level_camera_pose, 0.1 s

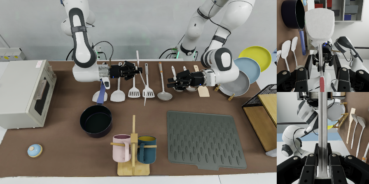R 25 656 608, 99 3 12, -3 100 0, 16. L 173 639 510, -99 7 -15, -7 -100 0, 42. Camera 883, 2 82 58, 100 -2 0
R506664402599503512497600500016 L543660377401507485493400500042

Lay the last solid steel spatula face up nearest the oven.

R491662414598519509481598498000 L555661380409541489460409494042
